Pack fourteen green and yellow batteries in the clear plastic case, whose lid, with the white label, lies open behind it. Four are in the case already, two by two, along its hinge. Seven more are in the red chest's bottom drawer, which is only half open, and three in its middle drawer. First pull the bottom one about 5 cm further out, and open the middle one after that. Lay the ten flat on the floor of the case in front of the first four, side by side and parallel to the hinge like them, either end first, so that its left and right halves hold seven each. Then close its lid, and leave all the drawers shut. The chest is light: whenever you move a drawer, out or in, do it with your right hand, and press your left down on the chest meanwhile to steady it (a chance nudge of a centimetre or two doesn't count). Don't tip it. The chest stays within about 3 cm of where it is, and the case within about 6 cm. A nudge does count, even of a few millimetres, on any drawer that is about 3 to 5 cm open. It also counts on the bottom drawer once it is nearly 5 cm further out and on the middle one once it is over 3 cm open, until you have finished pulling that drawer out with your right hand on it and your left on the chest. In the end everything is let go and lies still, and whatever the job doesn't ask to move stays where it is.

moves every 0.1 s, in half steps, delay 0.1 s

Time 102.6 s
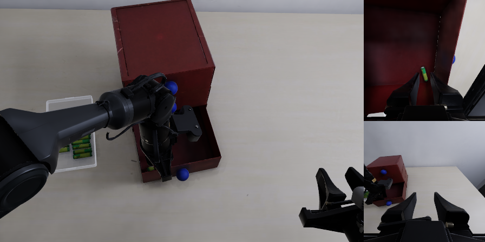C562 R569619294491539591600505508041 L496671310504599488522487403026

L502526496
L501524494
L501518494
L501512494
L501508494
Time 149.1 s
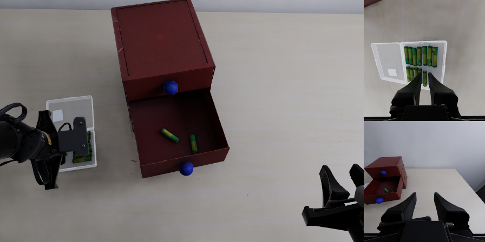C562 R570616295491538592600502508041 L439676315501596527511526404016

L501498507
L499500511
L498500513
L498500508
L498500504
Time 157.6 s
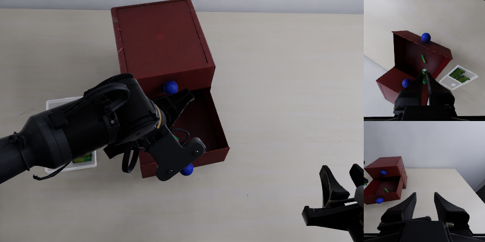C562 R570616295491538592600502508041 L490633313512593536421531446009

L352566516496406494491
L361574525498412495491
L368580524497420496491
L369582520497424496491
L374584507497430496491
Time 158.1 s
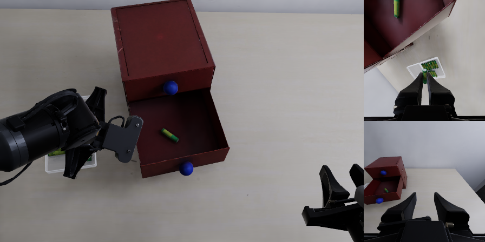C562 R570616295491538592600502508041 L459649314488594532471527408009

L377588495495432497491
L410592489496450498491
L442590491496464498491
L475576496499482497491
L495564502501492498491
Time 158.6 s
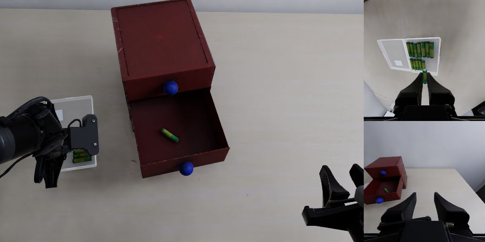C562 R570616295491538592600502508041 L439667312478595522507524403009

L500546504
L503532504
L501518503
L502510501
L501504498
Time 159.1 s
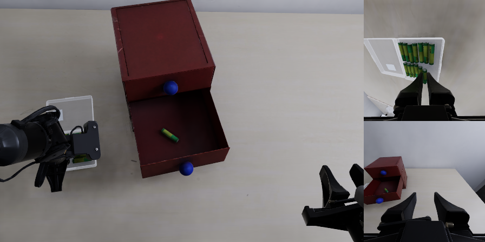C562 R570616295491538592600502508041 L439675313478595523509525404009

hold
hold
hold
hold
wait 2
L500502500500500500514
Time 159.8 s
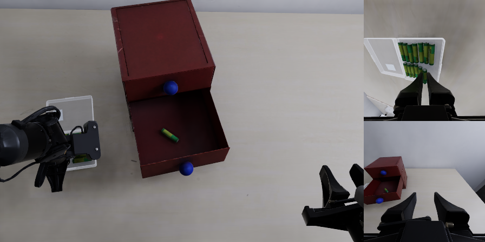C562 R570616295491538592600502508041 L439675313478595523510525404009

L500502500500500500507
hold
hold
hold
hold
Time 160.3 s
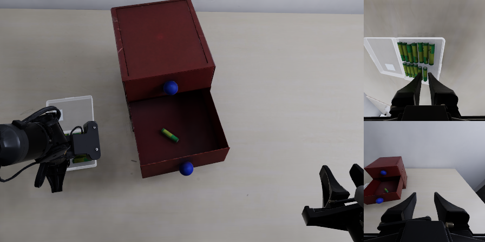C562 R570616295491538592600502508041 L439675313478595522510525404016

hold
L501502503
L500502504
L499502506
L500502509
L500500509
L500500509
L501474507
L501450507
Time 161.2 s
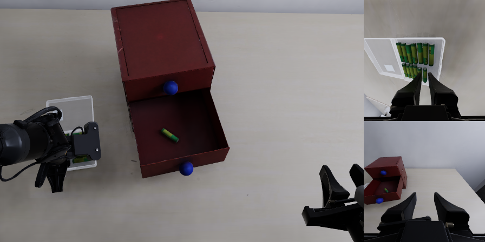C562 R570616295491538592600502508041 L439676313478595522509525404016

L528412512502512501500
L552386512502522501500
L589380504502540501500
L617384493502552501500
L630390477501560503500
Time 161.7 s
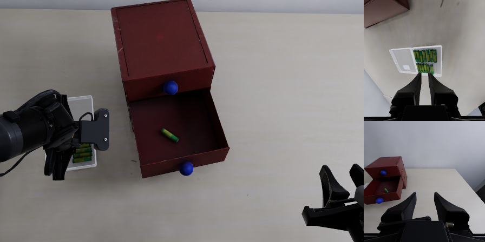C562 R570616295491538592600502508041 L448659316480594527494526404016

L635392467499562502500
L638400466498570499500
L641406467498578499500
L648426489498588499500
L655446508499596502500
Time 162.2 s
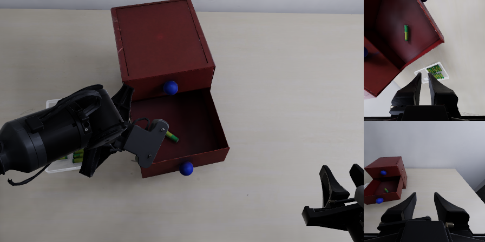C562 R570616295491538592600502508041 L475639313496594534449527419016

L640494525498590508500
L624526533497582510500
L579558526492552512500
L542572519488528512500
L518556509488510510500
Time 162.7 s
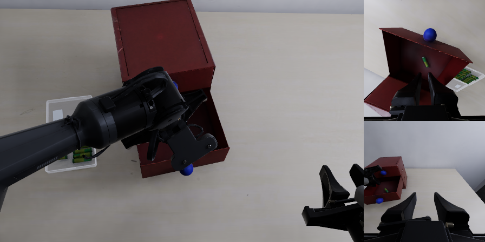C562 R570616295491538592600502508041 L498643320506595530412519456016

L511534505490504506500
L505516507
L504510506
L503504504
hold
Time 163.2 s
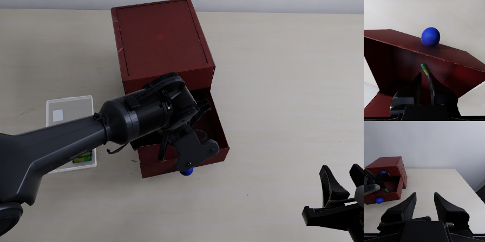C562 R570616295491538592600502508041 L499651321502597525410513458016

L504496500
L504496500
L504496502
L504496502
L502494501
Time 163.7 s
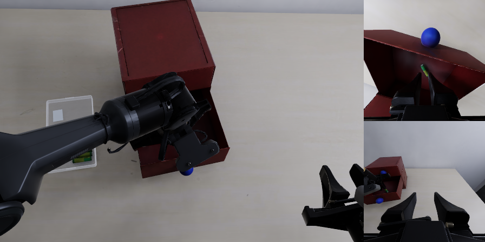C562 R570616295491538592600502508041 L499651321502597524410513458016

L502494501
L502496501
L504496502
L504494502
L502494501
L502494501
L504504502490472488511
L505512503478442478511
L507520504474432476506
L508522502477438479500
L507520499486462488500
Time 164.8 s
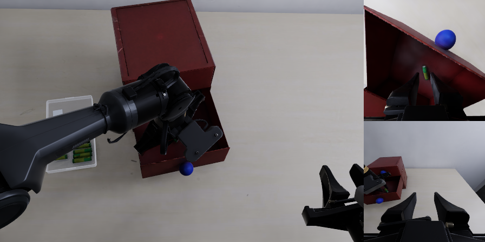C562 R570616295491538592600502508041 L500654321506598516426516434027

L507518499492480494500
L506514501497492496500
L505512503
L504508502
L500504500
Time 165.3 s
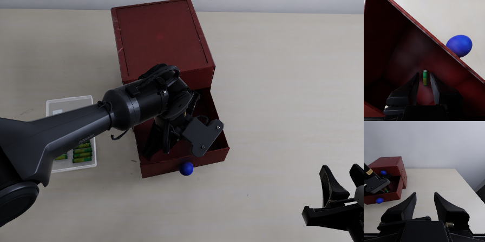C562 R570616295491538592600502508041 L501658321508599513435515426027

hold
hold
hold
L499502497498498499473
L501504498498498499473
L500504500501500498487
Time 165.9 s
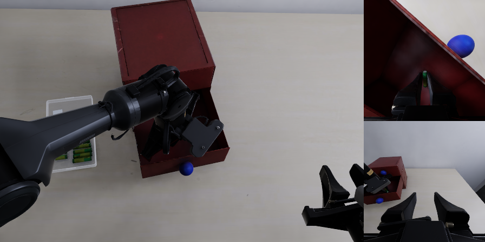C562 R570616295491538592600502508041 L501658321508599513435515425011

L500502500501500498491
L500502500500500500491
L500502500500500500491
L501482494502500496491
L503460486504500493491
L506426474508500488491
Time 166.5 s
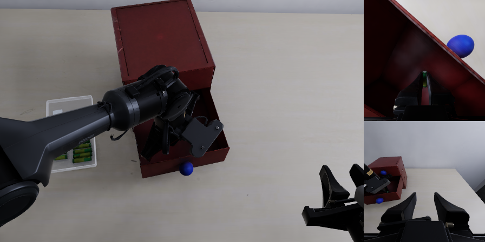C562 R570616295491538592600502508041 L501658321508599513435515425009

L512396466512500484491
L513378460514500480491
L510376453514500480491
L464402464511484487491
L420428476508466493491
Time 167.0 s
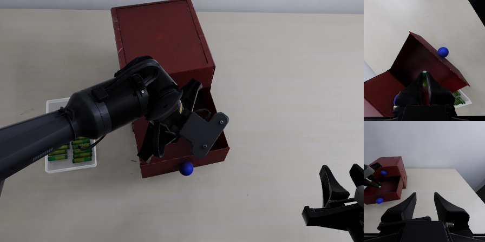C562 R570616295491538592600502508041 L503639315520596521440529426009

L376480494504450502491
L350518510502440505491
L344554521501440507491
L353570527504444506491
L364582526503450504491
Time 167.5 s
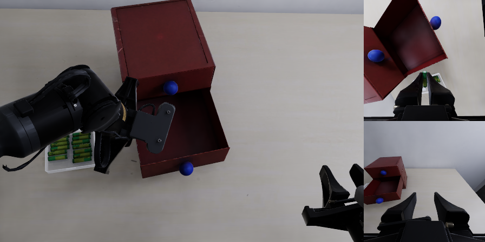C562 R570616295491538592600502508041 L477640313509596526470528409009

L370588523504456502491
L377592510502460501491
L378594498502462501491
L395590486501468498491
L410586480501472498491
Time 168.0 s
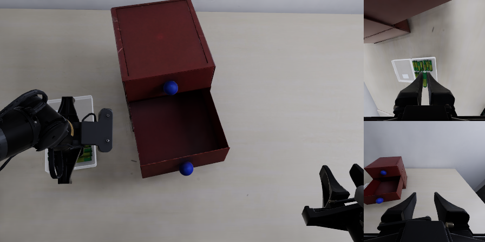C562 R570616295491538592600502508041 L450661313497597525501525403009

L448572488503484499491
L477562497503494499491
L496542504
L501530507
L500516504
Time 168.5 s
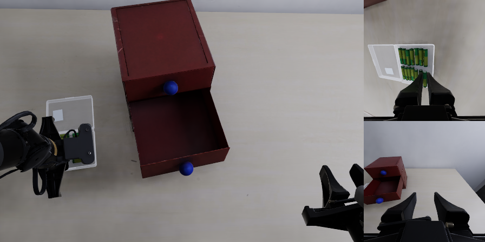C562 R570616295491538592600502508041 L442674310496597525511525404009

L499508502
hold
hold
hold
R500502500500500500474 L497502501499502502514
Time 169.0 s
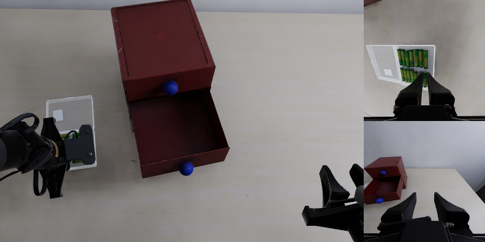C562 R570616295491538592600502508041 L442676310496597526511526404009

R500500500500500500474 L499500502499502502507
R500500500500500500487 L499500502
hold
hold
hold
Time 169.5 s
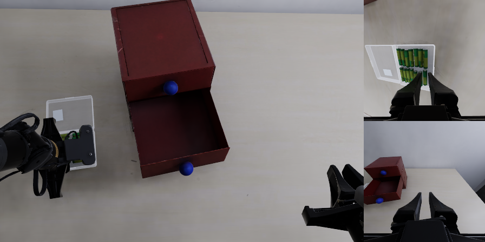C562 R570616295491538592600502508016 L442676310496597525511526404016

hold
L500500504
L498500508
L498502513
L497502514
L499502511
L500502504
L502476505501498498500
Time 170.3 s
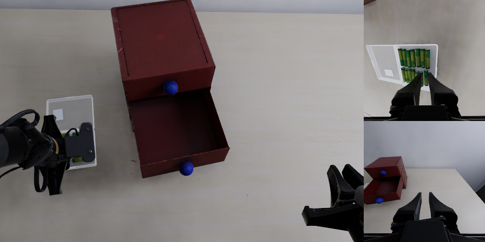C562 R570616295491538592600502508016 L441676312496597526510526404016

L504452509501494498500
L521414535508478488500
L534386557514462480500
L549368571520448470500
L557360573520440463500
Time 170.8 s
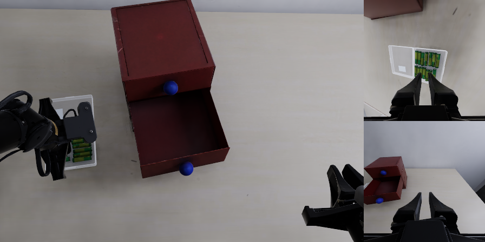C562 R570616295491538592600502508016 L445664319497595530522530407016

L560356563517438457500
L565352554514440453500
L572352549512444448500
L576354549511444445500
L588366557509446442500
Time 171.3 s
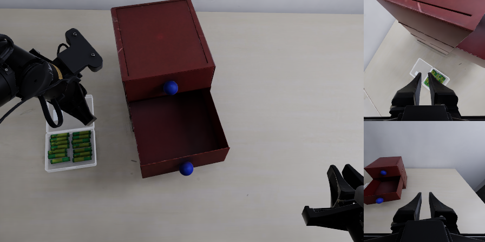C562 R570616295491538592600502508016 L458636335508590543566527430016

L597378566508448439500
R488528510483492489500 L609418581503452439500
R478554522465482480500 L617448594501454440500
R463578529451470464500 L621476598498458441500
R462562523462476463500 L586486565499474457500
